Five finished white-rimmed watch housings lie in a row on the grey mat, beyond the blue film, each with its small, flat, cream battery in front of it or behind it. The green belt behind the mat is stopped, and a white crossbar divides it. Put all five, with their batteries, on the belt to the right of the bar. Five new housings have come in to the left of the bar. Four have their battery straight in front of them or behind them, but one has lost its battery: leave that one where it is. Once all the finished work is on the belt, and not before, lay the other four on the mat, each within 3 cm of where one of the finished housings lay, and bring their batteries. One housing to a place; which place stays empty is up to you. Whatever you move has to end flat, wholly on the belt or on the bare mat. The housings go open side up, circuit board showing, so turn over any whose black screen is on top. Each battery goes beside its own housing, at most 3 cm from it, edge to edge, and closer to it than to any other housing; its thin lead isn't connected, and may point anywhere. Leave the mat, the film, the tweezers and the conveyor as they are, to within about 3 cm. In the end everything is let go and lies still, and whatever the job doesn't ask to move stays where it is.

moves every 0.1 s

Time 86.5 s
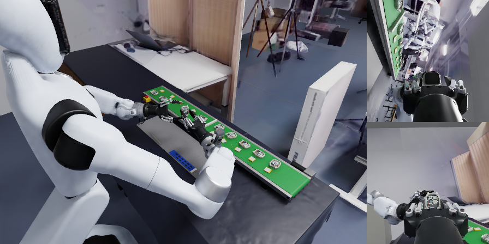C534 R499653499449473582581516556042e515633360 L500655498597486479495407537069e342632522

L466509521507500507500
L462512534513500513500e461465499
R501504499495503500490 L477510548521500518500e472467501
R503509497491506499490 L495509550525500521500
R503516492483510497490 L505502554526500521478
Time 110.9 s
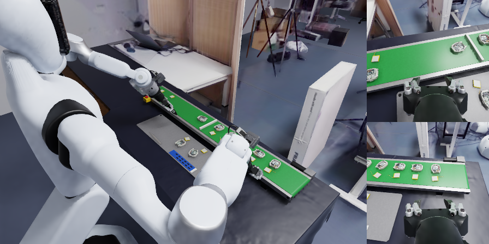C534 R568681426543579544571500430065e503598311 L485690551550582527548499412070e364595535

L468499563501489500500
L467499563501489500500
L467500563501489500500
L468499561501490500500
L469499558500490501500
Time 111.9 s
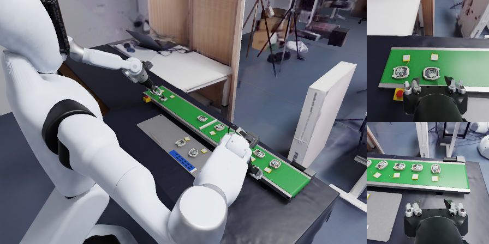C534 R568681426543579544571500430065e503598311 L463690591542582539568500427070e353595534

hold
L505507506
L510514511
L511516511
L508515511
L503510507500500500490
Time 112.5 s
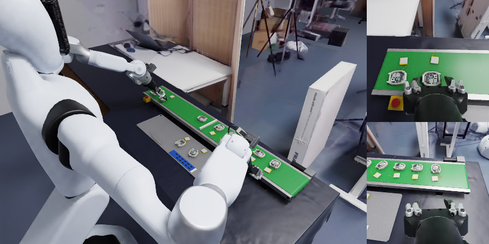C534 R568681426543579544571500430065e503598311 L468695595542582539568500427068e359597535

L500506503500500500490
L498503501500499500466e504494501
L499501500500500500471e504493501
L500499500500501501482
L501499501500500500486
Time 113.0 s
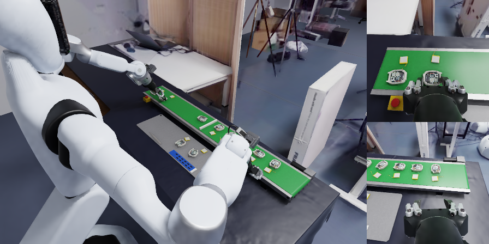C534 R568681426543579544571500430065e503598311 L467696596542582539568500427048e361595535

L501499501501500500486
L500500500501500500486
L500494499
L499486500
L500481501
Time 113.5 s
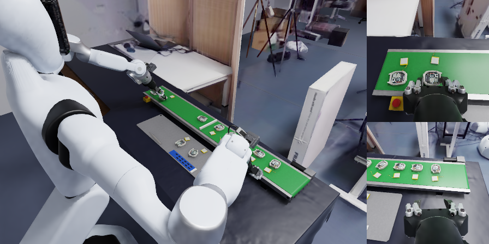C534 R568681426543579544571500430065e503598311 L467693596542582539568501426048e360594535

L500480502
L501487501
L500494501
hold
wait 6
L501500490
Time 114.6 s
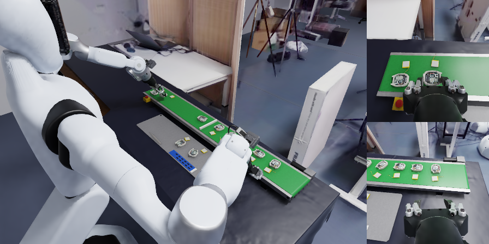C534 R568681426543579544571500430065e503598311 L467689595542582540568501427048e359593535

L503500479
L507500458
L510499444
L512499433
L512500430
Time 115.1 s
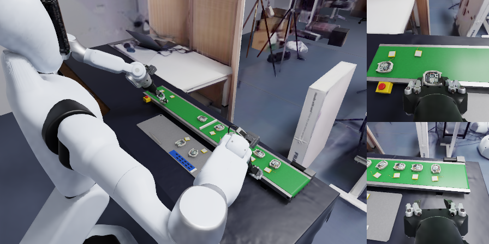C534 R568681426543579544571500430065e503598311 L470689573541581541569501428048e357593534

L510501429
L510503428
L512506427499503500490
L511510428499503500490e520519501
L509522434e524527500
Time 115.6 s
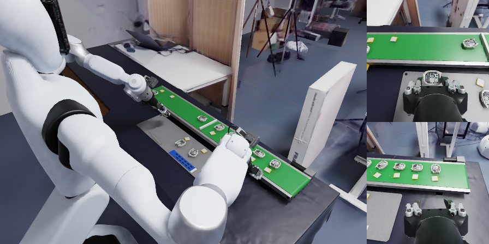C534 R568681426543579544571500430065e503598311 L475692540542581540568501427048e364597535

L509532438
L505537457
L502538475
L499530492
L499521496e502515497
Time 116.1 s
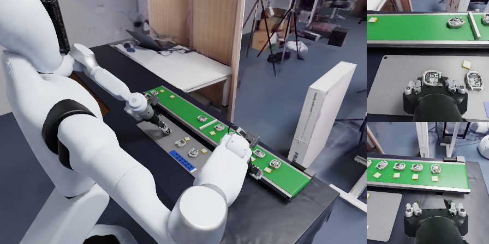C534 R568681426543579544571500430065e503598311 L477707525542582539567500426048e373607534

L501510500500500500519e499510498
L500506499499500500519
L501501500500500500515
hold
hold
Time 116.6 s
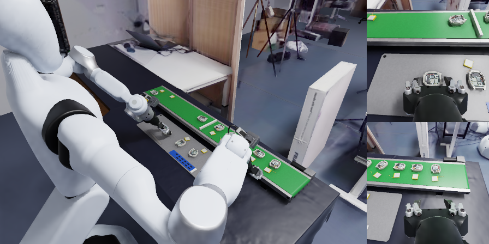C534 R568681426543579544571500430065e503598311 L477709525542582539568500426065e372608534

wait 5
L501487500
L501475501
L502460522500501499500
L500455542500503499500
L500463564500503498481e463484501
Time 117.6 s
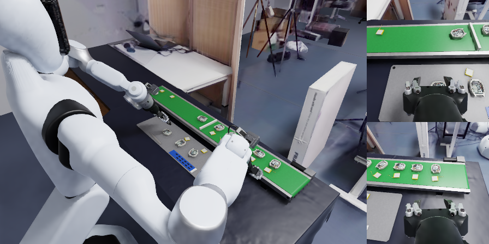C534 R568681426543579544571500430065e503598311 L477695535544582536564500423063e366602535

L500477572500503499481e469493499
L497490579501501500486
L498495578501502500500
L497497580501503500500
L495498582501502500500
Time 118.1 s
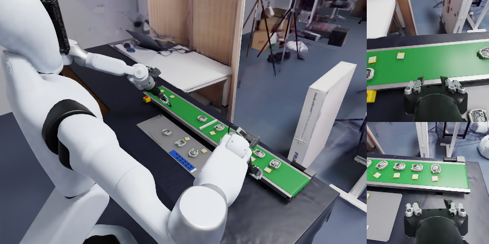C534 R568681426543579544571500430065e503598311 L477690571547582532557500418047e358599534

L494499580500501500500
L496499577500502500500
L497498561
L495499546501500500500
L498499522
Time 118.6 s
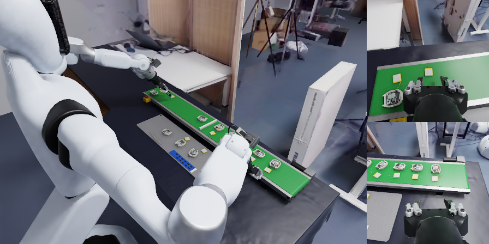C534 R568681426543579544571500430065e503598311 L476690599549582530554499416047e365599535

L498499510e505493500
Le503493500
hold
hold
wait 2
L506506504
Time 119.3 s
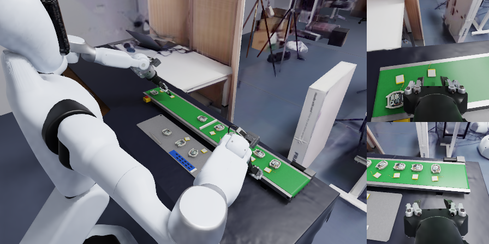C534 R568681426543579544571500430065e503598311 L476690601549582531554500416047e367597535

L512514508
L513518508
L509517508
L503510506501499501490e515496499
L499506503501499501490e509492500
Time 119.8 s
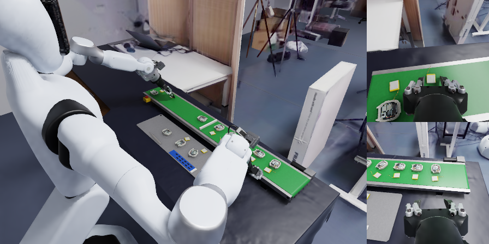C534 R568681426543579544571500430065e503598311 L482696603549582531554499416041e375599535

L498502503501500501466
L499501501500500500472
L500500500500500500482
L500501500500500500487
L500501500500500500487
L500500499500500500487
L500493499
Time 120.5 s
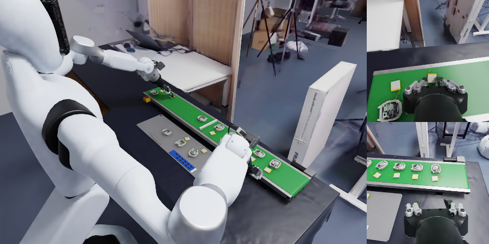C534 R568681426543579544571500430065e503598311 L481696604549582531554500416024e376598535

L500486500
L499481502
L499481502
L500488501e500488500
L500495500e503491500
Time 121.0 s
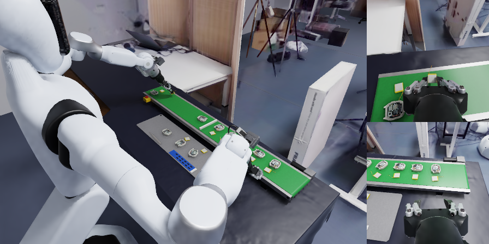C534 R568681426543579544571500430065e503598311 L481690604549582531555500416024e374594535

hold
hold
hold
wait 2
L502499489
L502500478
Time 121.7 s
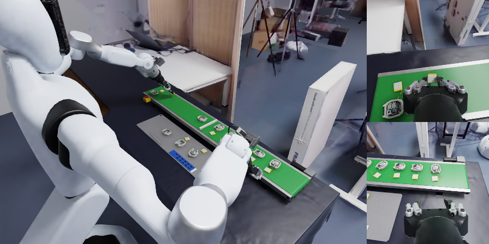C534 R568681426543579544571500430065e503598311 L481690601548582532554500416024e373592535

L503500457
L503499442500499500490
L507499430e486493500
L508499426499501500490e491495500
L504500428
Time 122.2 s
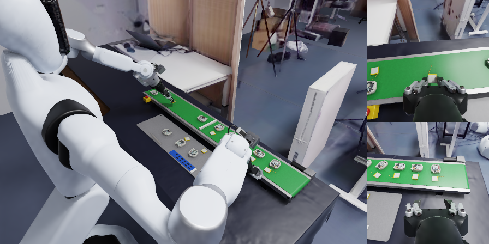C534 R568681426543579544571500430065e503598311 L483689573547582533557501418024e368591535

L504501427499500500490
L505503427
L505505426499500500490
L504519431
L504531437e520528499
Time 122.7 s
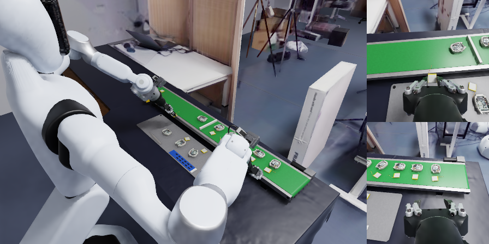C534 R568681426543579544571500430065e503598311 L486693539547581534558501419024e372594535

L499542463e515532498
L499543484
L498531500
L498522500
L499510501500499500519
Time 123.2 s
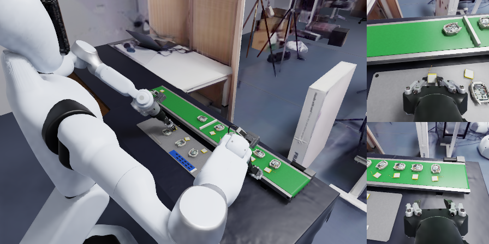C534 R568681426543579544571500430065e503598311 L487708532547582533558500418025e377603534

L499505500500500500519
L499503501500500500515
L499502501
L499502501
L499502501
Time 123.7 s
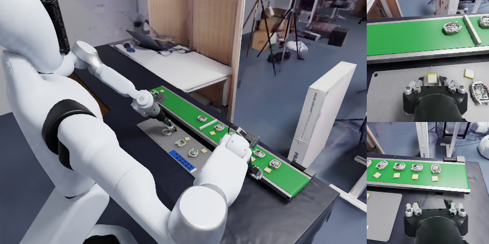C534 R568681426543579544571500430065e503598311 L487709532547582533558500418042e377604534

hold
hold
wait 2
L500489500
L500478500
L499458506
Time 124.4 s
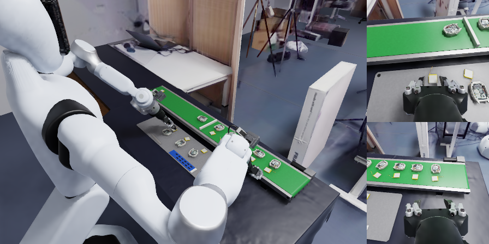C534 R568681426543579544571500430065e503598311 L485704533546582533558500418042e374602535

L497444510
L489452532501498499528
L481468548501497499528e459496500
L472486560500496500519e457504498
L471495561500495499505
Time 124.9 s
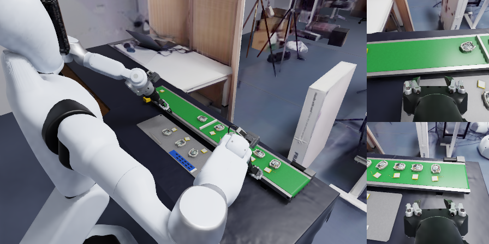C534 R568681426543579544571500430065e503598311 L477688552546582535560500420069e358596535

L470500563500495500500
L470501562500496500500
L469500564501495500500
L468500564500495500500
L469500563500496500500
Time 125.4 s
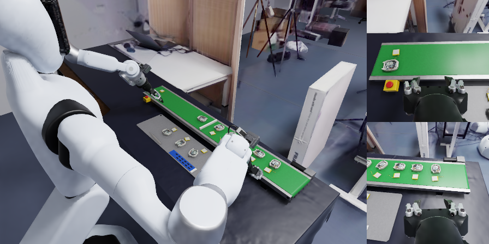C534 R568681426543579544571500430065e503598311 L462689582544582537565499424070e348596533

L468500566501495500500
L469501563501495500500
L470500560501495501500
L476500546500496501500
L484499533
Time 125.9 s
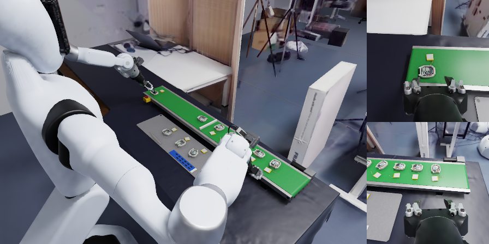C534 R568681426543579544571500430065e503598311 L448690608541582539569500428070e347595532

L494499516
L498499506
L502499500
L502499499
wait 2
L506506505
L511513510
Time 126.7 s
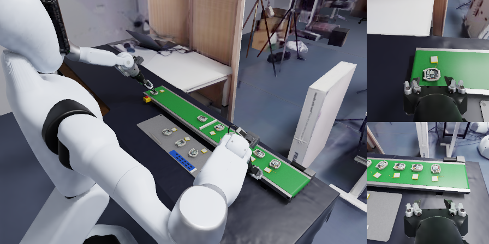C534 R568681426543579544571500430065e503598311 L449691612542582540569500428070e349596533

L511517511500499500500
L507516511
L503510506500499500490
L500505502500499500490e507494501
L499502501500499500466e504493501
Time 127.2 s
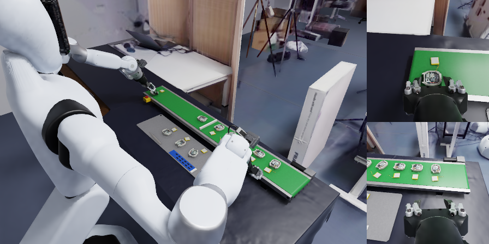C534 R568681426543579544571500430065e503598311 L451697615541582540570500429057e356597534

L500499501501500500471
L500499501500500500481
L499500500500500500486
L499500501500500500486
L500500500500500500486
L499493500
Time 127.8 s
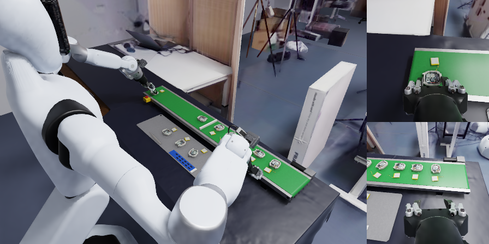C534 R568681426543579544571500430065e503598311 L452696615541582540570500429048e356596534

L500486500
L500481501
L501481501
L501487501
L501494500e501494500
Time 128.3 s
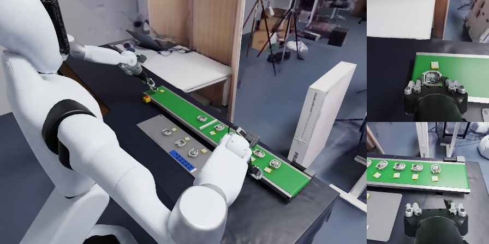C534 R568681426543579544571500430065e503598311 L451689615541582540570500429048e354594534

hold
hold
L503500499
L503500499
L502500499
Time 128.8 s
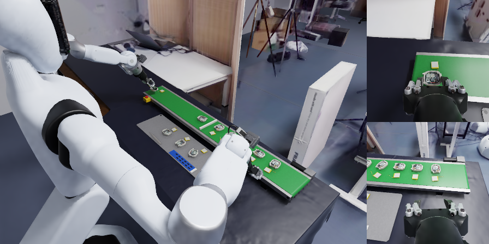C534 R568681426543579544571500430065e503598311 L451689615541582540570500429048e354593534

hold
hold
L500500488
L501500475
L503500452
L505499436
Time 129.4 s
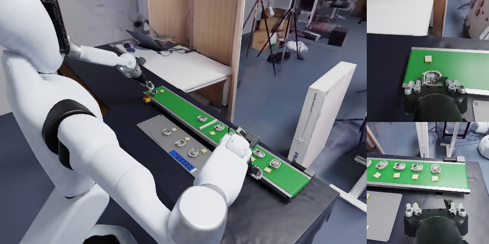C534 R568681426543579544571500430065e503598311 L451690603540582541571501430048e349592533

L507499424
L507499422
L507501422
L506505422
L504517425
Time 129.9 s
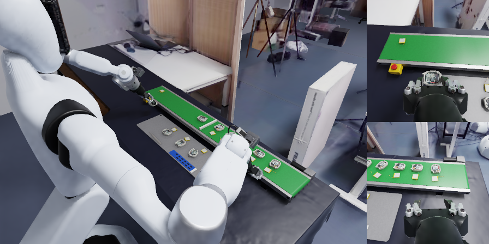C534 R568681426543579544571500430065e503598311 L455690567541581542571500430048e342593531

L503527427
L500539446e513520503
L500544464e514523503
L498535486
L499522495
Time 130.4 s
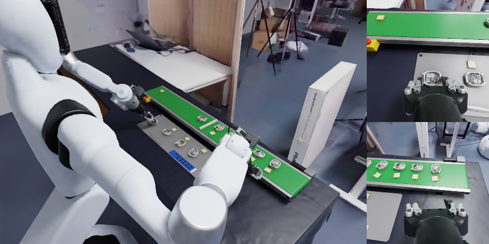C534 R568681426543579544571500430065e503598311 L456707548541582540570500429048e348600532

L499510502501500500519
L498506500500501500519
L499502500500501500515
L498501501
L498501502
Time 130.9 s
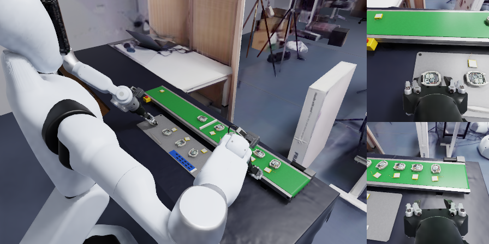C534 R568681426543579544571500430065e503598311 L456708548542582540570499428065e348601533

L497501501
L498501501
hold
hold
hold
L500489500
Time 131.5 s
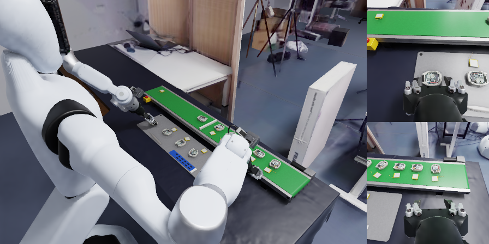C534 R568681426543579544571500430065e503598311 L455708548541582540570500428065e348601532

L500477501
L504461519
L507454536
L508461558501498498481
L508474568501497499481
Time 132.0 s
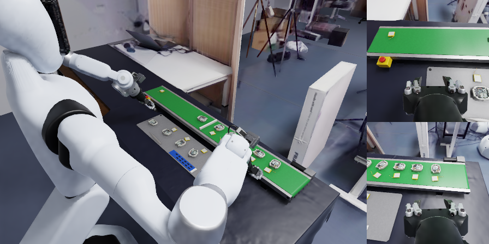C534 R568681426543579544571500430065e503598311 L456693563541582540569500428055e343596531

L505486574501497499487e505503501
L507491574e511505503
L504497574500497500500
L504498575
L506495573
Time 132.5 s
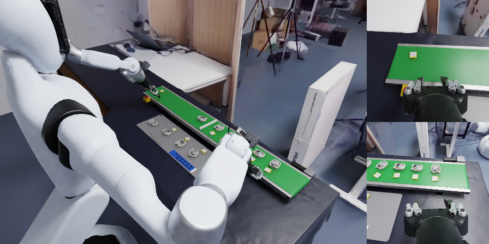C534 R568681426543579544571500430065e503598311 L458691598540582540571500429047e351597533

L503495572
L501497556
L500498541501497499500
L500500520
L500500507e507497501
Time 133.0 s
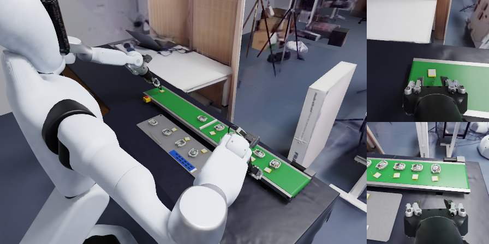C534 R568681426543579544571500430065e503598311 L458690618540582542573500431047e362598535

Le504496500
L503497500
L504497500
L504498499
L503498499
L502498500
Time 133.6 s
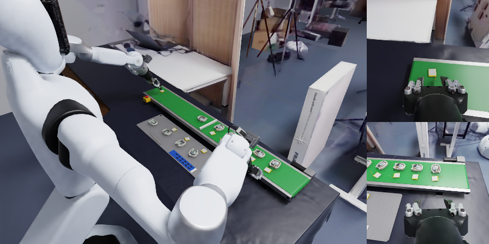C534 R568681426543579544571500430065e503598311 L459690618540582542572500431047e362597535

L502499500
hold
hold
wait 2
L504507505
L509514510
